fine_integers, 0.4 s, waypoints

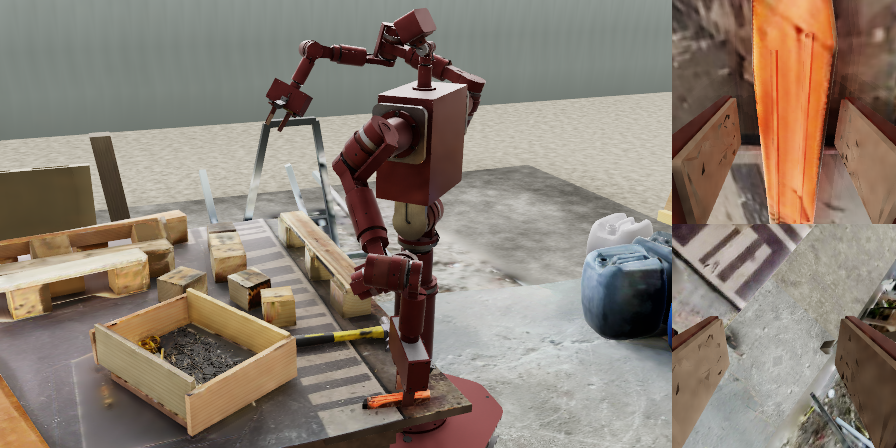R 570 -88 323, 32 41 -85, 94 -4 34, 46. L -284 771 25, 10 -15 -98, -61 77 -18, 42. Base. Camera -737 1910 830, 44 -83 -34, -88 -47 0
57039,-8754,32279,-20634,-21325,-8394,4591,-28389,77146,2469,-10057,29131,-2642,4165,0,0,0

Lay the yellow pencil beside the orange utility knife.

57040,-8748,32285,-20651,-21305,-8392,4488,-28598,77317,16263,-10011,29178,-2568,2295,-7,0,-2
